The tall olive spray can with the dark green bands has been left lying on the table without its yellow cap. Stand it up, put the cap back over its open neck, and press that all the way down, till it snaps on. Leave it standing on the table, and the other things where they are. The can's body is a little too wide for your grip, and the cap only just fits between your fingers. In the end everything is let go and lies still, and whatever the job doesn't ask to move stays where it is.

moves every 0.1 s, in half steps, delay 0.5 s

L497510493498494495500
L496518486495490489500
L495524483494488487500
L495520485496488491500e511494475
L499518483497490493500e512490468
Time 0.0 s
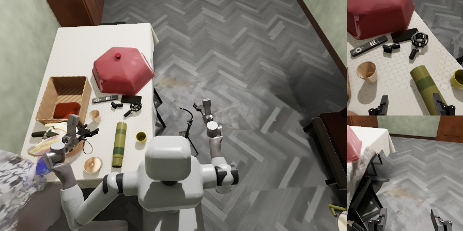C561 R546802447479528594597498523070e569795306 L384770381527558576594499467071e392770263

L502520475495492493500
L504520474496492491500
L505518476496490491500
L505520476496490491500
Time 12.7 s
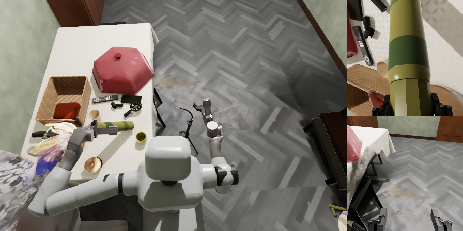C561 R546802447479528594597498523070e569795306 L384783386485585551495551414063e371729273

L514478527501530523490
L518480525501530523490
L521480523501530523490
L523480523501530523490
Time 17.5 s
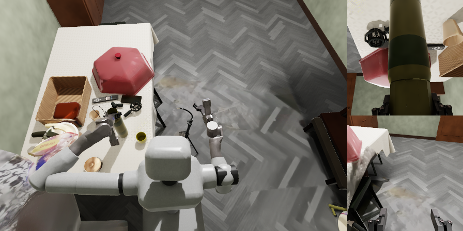C561 R546802447479528594597498523070e569795306 L411769402484572567403500477063e368721296

L501512497
L500514496
L502516495
L502520495
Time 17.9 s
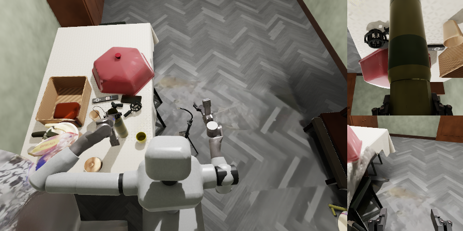C561 R546802447479528594597498523070e569795306 L411770403484572567403500476063e368722296

L500500500500500500490
L500500500
hold
hold
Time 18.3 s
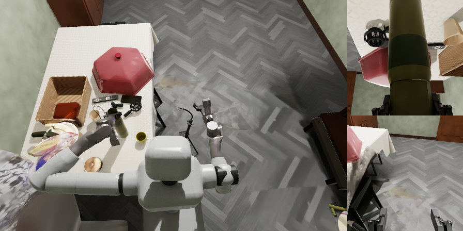C561 R546802447479528594597498523070e569795306 L410770403483571568403500476063e368722296

hold
L500502500500500500514
L500502500500500500508
L500502500500500500507
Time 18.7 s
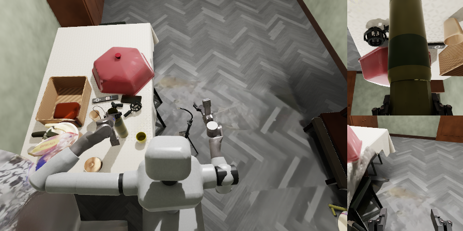C561 R546802447479528594597498523070e569795306 L410770403483571569403500477063e368722296

hold
hold
hold
hold
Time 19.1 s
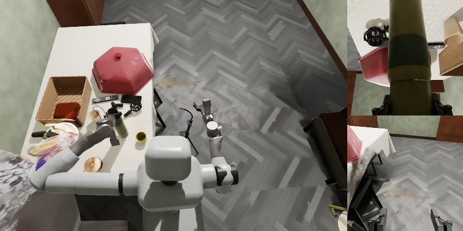C561 R546802447479528594597498523070e569795306 L410770403483571569403500476067e368722296

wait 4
R490502493 L500496496
R479502487500496500500 L500492491
R470504482500494500500 L501488488
R472504482500494500500 L504486489
R472506482 L504486489
R472506482500494500500 L502486490
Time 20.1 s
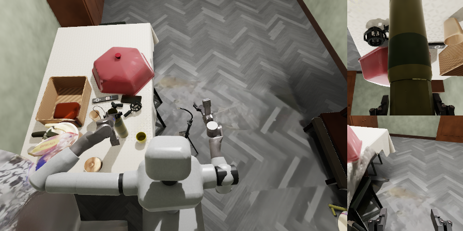C561 R546802447479528594597498522070e569795305 L410770403483571569403500476069e368722295

R472504482500494500500 L502486490
R478504484 L503486492
R478504484500496500500 L504484489
R474502481501494502500 L503484488
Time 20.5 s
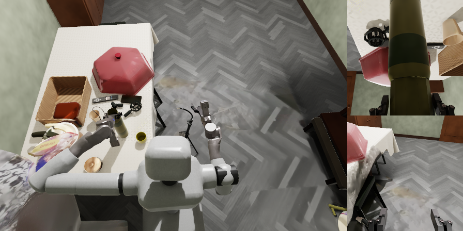C561 R541803444476528593597498526070e569795303 L411768401483571568403500476069e368722294

R472502482501492502500 L503482486
R472504482500492500500 L503482486
R474504481500494500500 L503480486
R474502481500494500500 L504480485
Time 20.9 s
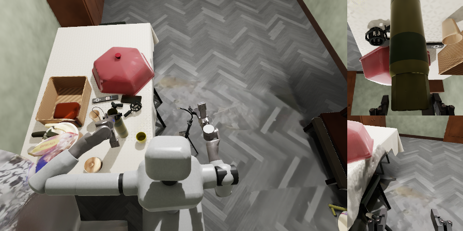C561 R536803441473528592596498529070e569795301 L411766399483571568403500476069e368722293

R472502482 L505480487
R475502483500494500500 L503482488
R474502481498494501500 L495484489
R477502482500494500500 L487486490
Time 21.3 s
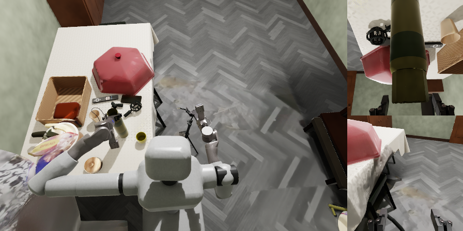C561 R531804437468527591594498533070e569795299 L412763396483571568403500476069e368723291

R474502481500494500500 L483486490
R474504481500492500500 L484486489504502500500
R471502480500492500500 L485484491
R474502481500494500500 L483484490
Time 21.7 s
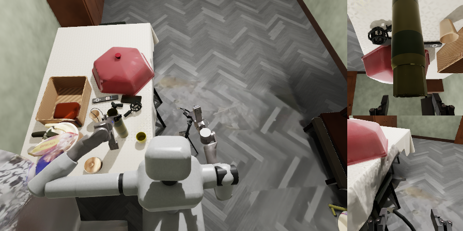C561 R526804434465527590593498537070e569795297 L412761394484572568403500477069e368723289

R474502481500494500500 L484486489
R477502482500494500500 L487488490
R474502481500492500500 L483486492504502500500
R474502481500492500500 L479486492
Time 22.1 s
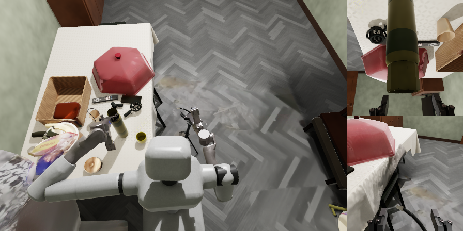C561 R521804431461527588591498541070e569794295 L409758392484571569403500478069e368725285

R476502480500494500500 L474486492
R476500480500494500500 L474486492
R474500481500492500500 L474484492503500501500
R474500481500492500500 L475484493
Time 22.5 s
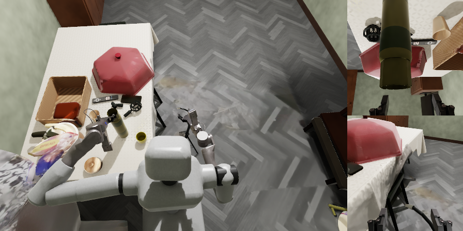C561 R516804427457527586589499545070e569794293 L406756391485570570402500479069e369727281

R474502481500492500500 L473484494502502499500
R477502482500494500500 L475486493
R477502482500494500500 L473486494
R474502481500492500500 L473486494
